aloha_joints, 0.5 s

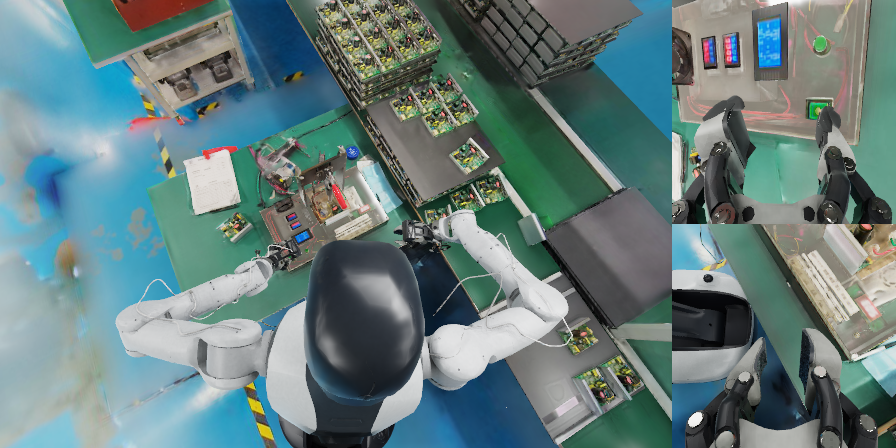R joints -14 -22 -4 -89 -53 -56 -10, 376 -202 223, -1 81 -59, 100 1 0, 31. L joints 64 -20 -20 -118 67 8 -25, 331 222 128, 56 -33 -76, -80 -48 -37, 60. Camera 77 23 1299, 31 0 -95, 3 -100 1
[1.108, -0.345, -0.353, -2.065, 1.165, 0.143, -0.439, 0.50, -0.252, -0.392, -0.077, -1.553, -0.924, -0.977, -0.182, 0.26]

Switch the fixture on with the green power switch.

[1.132, -0.412, -0.326, -1.960, 1.205, 0.156, -0.385, 0.50, -0.252, -0.392, -0.077, -1.553, -0.924, -0.977, -0.182, 0.27]
